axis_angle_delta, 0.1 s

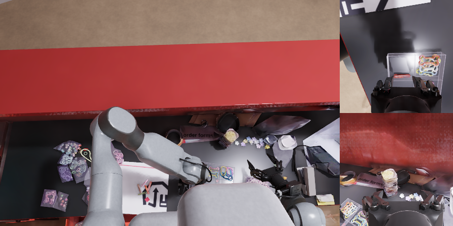R 295 -333 206, 78 21 -59, 26 -97 0, 89. L 226 -117 30, -5 -23 -97, 97 -23 0, 50. Camera 71 50 1271, 38 -2 -92, -4 -100 0

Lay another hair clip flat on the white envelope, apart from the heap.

left position: -0.1 3.4 2.6; rotation: 0.53 -0.15 -0.83 4.8; gripper: 5.4
